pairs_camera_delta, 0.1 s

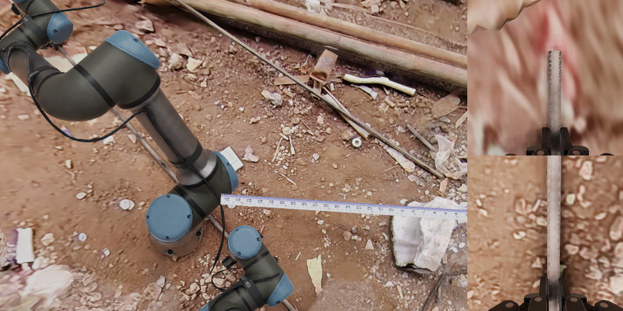R 23 271 1578, 0 27 96, -74 64 -18, 12. L -547 -344 1751, 0 27 96, 75 -64 18, 12. Camera 1608, 0 -27 -96

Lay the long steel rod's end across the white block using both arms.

R: position x=+1 y=+0 z=-2 rotation rx=+0.1 ry=+0.0 rz=+0.0 grip=-11 | L: position x=+2 y=+1 z=+0 rotation rx=-0.1 ry=+0.1 rz=+0.1 grip=-12
